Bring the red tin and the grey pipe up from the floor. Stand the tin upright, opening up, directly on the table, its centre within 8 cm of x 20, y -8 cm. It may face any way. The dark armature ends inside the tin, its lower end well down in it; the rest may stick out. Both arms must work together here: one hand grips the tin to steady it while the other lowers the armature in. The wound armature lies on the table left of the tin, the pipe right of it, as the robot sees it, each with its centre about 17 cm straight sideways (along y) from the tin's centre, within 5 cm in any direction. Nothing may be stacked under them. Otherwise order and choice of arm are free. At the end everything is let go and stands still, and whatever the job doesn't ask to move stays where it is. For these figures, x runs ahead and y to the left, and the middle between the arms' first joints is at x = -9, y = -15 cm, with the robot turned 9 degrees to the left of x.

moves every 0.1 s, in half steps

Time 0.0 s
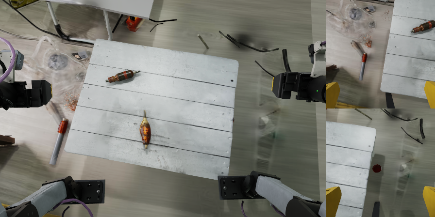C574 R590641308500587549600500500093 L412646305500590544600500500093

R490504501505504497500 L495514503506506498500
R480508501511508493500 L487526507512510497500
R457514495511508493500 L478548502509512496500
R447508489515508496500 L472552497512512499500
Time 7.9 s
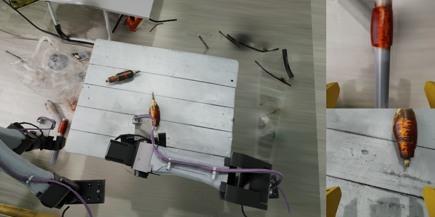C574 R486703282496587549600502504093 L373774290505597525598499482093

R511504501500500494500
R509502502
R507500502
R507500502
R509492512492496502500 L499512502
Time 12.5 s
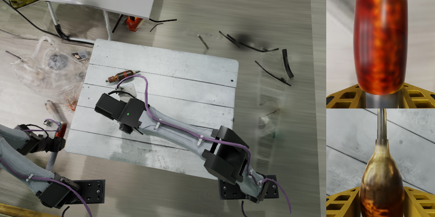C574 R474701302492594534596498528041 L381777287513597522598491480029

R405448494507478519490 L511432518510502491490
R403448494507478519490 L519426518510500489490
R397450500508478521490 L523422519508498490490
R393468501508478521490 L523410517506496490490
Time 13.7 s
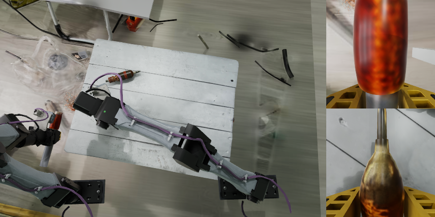C574 R453712308483593533590501543041 L388744292518595527597487481029

R436450533513500534490 L535398507498496494490
R437452527512498532490 L532402510498496494490
R439444526512498532490 L525424508498496492490
R452464521509498525490 L512426507496494499490
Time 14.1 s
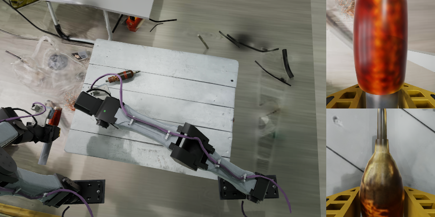C574 R452715308483593533590501543041 L393733293520594526597485481029

R465484515506498515490 L502424508496494507490
R472496511503500512490 L497422511495494512490
R471486514504500514525 L500416508493494514490
R469472514504500515525 L507414502491492515490
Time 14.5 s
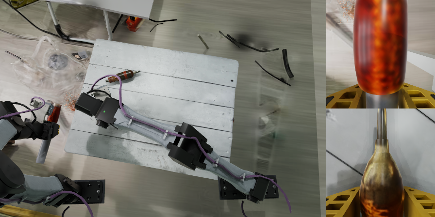C574 R452718308484593532590500543053 L395724294517596524597488481029

R480490518509502510523 L521412501493492512490
R497516521511502501500 L529412501496492509490
R510502499507500496500 L528422503498492507490
R513470480505498495500 L524432504497492505490
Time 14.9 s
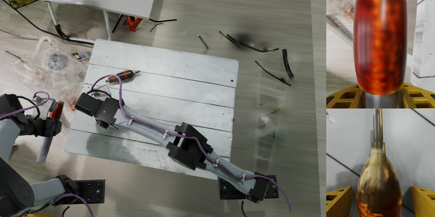C574 R452719309485593533590499543065 L402715294515597522598489481029

R500500500500500500500 L500500500500500500490
R500500500 L500500500500500500490
R496500501 L496502501
R493498498 L499494502
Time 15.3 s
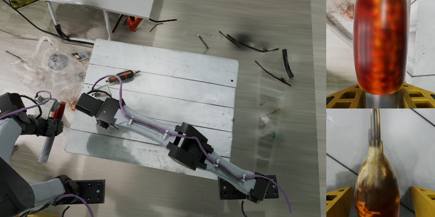C574 R453718309485593534590499543065 L403715294515597520598488482029

R493498498 L497492503
R493498498 L497492503
R497476488 L497492503
R506426469505500503500 L497492503
R522378449508502506500 L497492503
R527358445508502506500 L497492503
R507364463510502514500 L497492503
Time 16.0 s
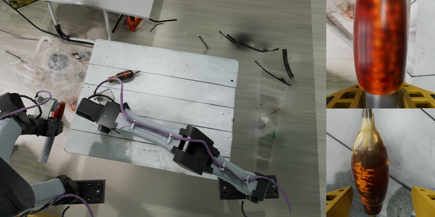C574 R458711302489594533590495544065 L403715294515597520598488482029

R490394486511504518500 L497492503
R494440500507506513500 L497492505
R498468501504504507500 L497494505
R498470501504504507500 L499494504
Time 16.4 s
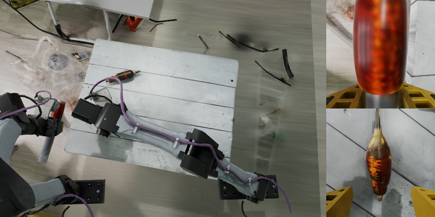C574 R457704301486593535590497544065 L403715294515597520598488482029

R496470499504504507500 L499496502
R494466500504504509500 L499496502
R494464502504504509500 L499496502
R494466502504504509500 L499496502
R494466502504504509500 L499496502
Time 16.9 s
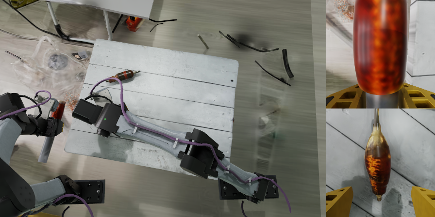C574 R457705301486593535590497544065 L403715294515597521598489482029

R494464502504504509500 L499496502
R492464500504504509500 L499496502
R492464500504504509500
R492464502504504509500 L499496502
R492464502504504509500
R492464502504504509500
R492464502504502509500 L501472510503498503490
R492462502504502509500 L511426520506496507490
R492464502504502509500 L516404521506494509490
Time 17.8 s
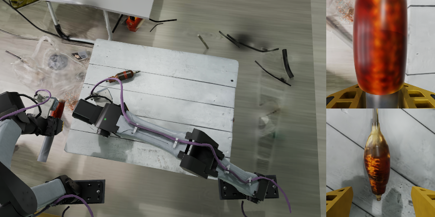C574 R457705301487593535590497543065 L404709296514596523598491480029

R492464502504502509500 L509420518504492507490
R492464502504502509500 L501460502499490502490
R492464502504502509500 L497496488489490499490
R492464502504502509500 L497504488489492499490
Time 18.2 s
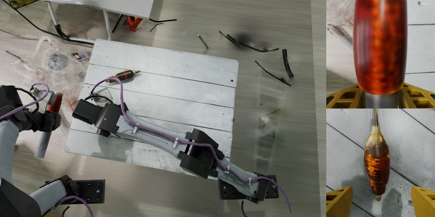C574 R457705301487593535590497543065 L406702298512596527598493480029

R492464502504502509500 L495502495492492502490
R494468502504502509500 L494500500494494502490
R496476501503502505500 L492500500494494502490
R498490501 L494500500496494501490
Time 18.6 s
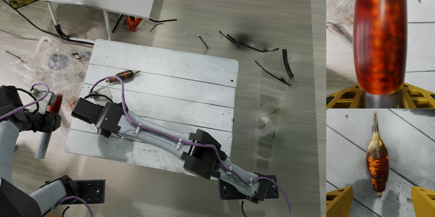C574 R457701301485592537591498542065 L406702297512596526598493481029

L492500502496494501490
L492500502496494501490
L492500502496494501490
L494500502496494501490
L494500502496494501490
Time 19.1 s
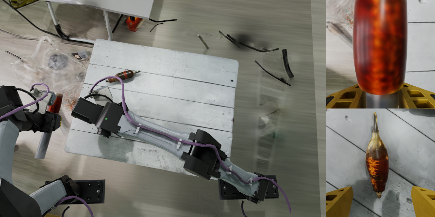C574 R457701302485592537591498541065 L406702297512596526598493482029

L494500502496494501490
L494500502496496501490
L494500502
L494500502
L492500502
R504476507499494513500 L493500504
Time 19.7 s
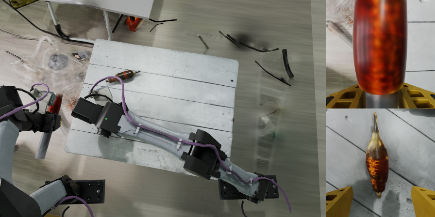C574 R458701302485592537591498541065 L405702297511596525598493482029

R509452512499488521500 L495500503
R530436511501486529500 L495500503
R538422517503484536500 L495500503
R523440517504486532500 L495500503
